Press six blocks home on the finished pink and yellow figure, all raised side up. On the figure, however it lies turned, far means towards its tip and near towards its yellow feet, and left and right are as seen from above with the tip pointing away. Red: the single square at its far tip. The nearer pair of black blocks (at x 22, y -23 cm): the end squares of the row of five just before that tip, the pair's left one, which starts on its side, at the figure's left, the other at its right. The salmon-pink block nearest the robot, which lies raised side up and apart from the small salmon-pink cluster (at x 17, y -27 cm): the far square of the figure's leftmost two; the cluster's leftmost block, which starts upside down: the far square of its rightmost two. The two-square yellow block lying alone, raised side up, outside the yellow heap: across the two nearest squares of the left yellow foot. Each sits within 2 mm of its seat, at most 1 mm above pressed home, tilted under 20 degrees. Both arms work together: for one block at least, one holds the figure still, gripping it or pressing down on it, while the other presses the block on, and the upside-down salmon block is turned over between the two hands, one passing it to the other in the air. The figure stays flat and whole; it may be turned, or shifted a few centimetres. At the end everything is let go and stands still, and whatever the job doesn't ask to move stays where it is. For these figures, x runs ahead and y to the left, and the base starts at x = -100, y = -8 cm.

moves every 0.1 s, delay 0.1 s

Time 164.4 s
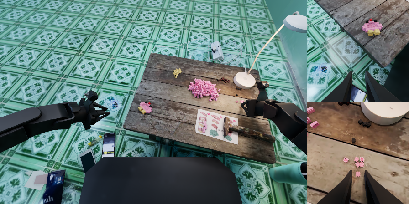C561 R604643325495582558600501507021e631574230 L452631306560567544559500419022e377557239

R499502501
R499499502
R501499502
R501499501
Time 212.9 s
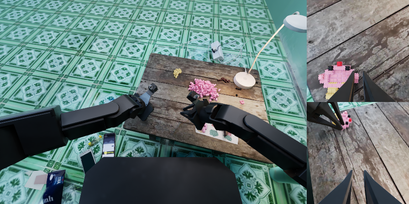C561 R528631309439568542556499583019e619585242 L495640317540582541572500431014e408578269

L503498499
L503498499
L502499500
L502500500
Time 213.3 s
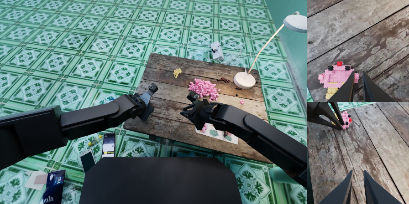C561 R528631309439568542556499583019e619585242 L496640317540582542572500430014e408578269

hold
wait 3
L500498500
L500496500
L496492499500501499517
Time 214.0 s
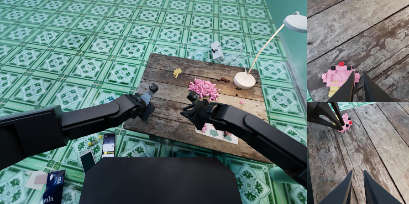C561 R528631309439568542556499583019e619585242 L496639317540582541572500430014e408578269

L492490499501501499517
L479490497501501498509
L466491497501501498500
L456495496501501499500
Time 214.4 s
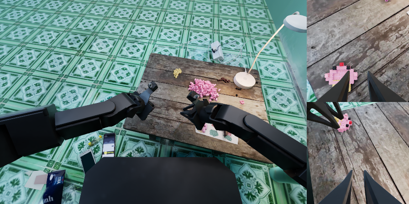C561 R528631309439568542556499583019e619585242 L494635316545579542569499428030e404576268

L456498493502502498500
L463500492501501498500
L461504490500501499500
L461503489500502498500
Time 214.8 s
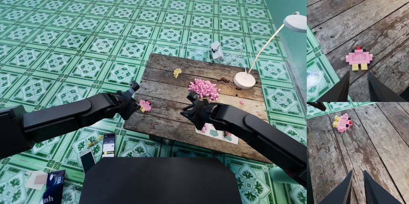C561 R528631309439568542556499583019e619585242 L481632315550575544566500425030e392568261

L456504491500501498500
L454504492501501498500
L457506492500500499500
L458508494500499501500
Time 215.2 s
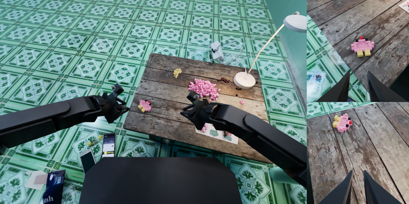C561 R528631309439568542556499583019e619585242 L470629312558569543561500420030e384560255

L468508496
L474507496499499501500
L477506496
L473507497499498501500
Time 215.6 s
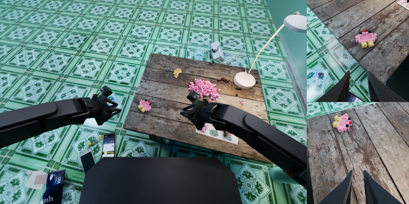C561 R528631309439568542556499583019e619585242 L462629310560567543559499419030e380556251

L474507497
L478507497499499501500
L482507497
L481507498
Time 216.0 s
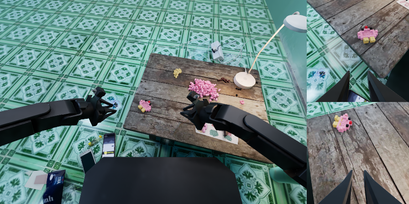C561 R528631309439568542556499583019e619585242 L458630309562566543558499419030e378553249

L481506497
L480506497500499502500
L481506497
L484507497498498502500
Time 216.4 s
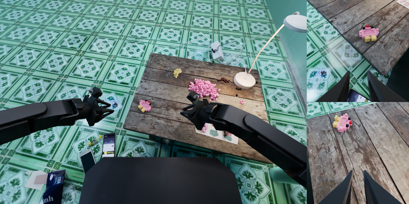C561 R528631309439568542556499583019e619585242 L455629309562565544558500418030e377552248

L487507497498498502500
L489506498
L489506498
L489506498
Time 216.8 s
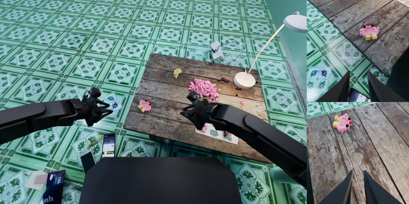C561 R528631309439568542556499583019e619585242 L454630309562566543557500418030e377552248

L491505499
L494503499
L499501499
hold
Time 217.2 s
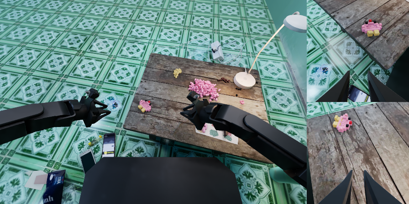C561 R528631309439568542556499583019e619585242 L452631309560567544559500419030e377551247

hold
hold
hold
hold
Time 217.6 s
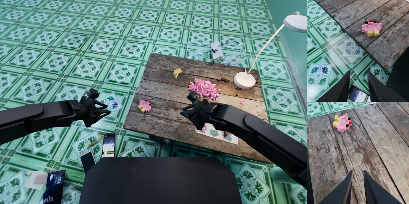C561 R528631309439568542556499583019e619585242 L452631308560567544559500419030e377551247

hold
hold
hold
hold
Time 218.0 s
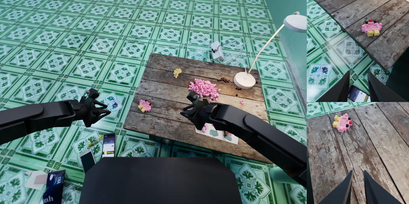C561 R528631309439568542556499583019e619585242 L452631308560567544559500419030e377551247

hold
hold
hold
hold
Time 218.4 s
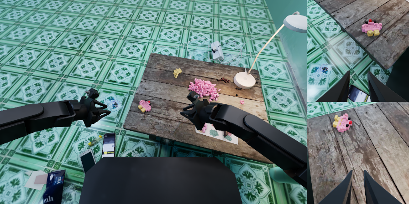C561 R528631309439568542556499583019e619585242 L452631308560567544559500419030e377551247

done
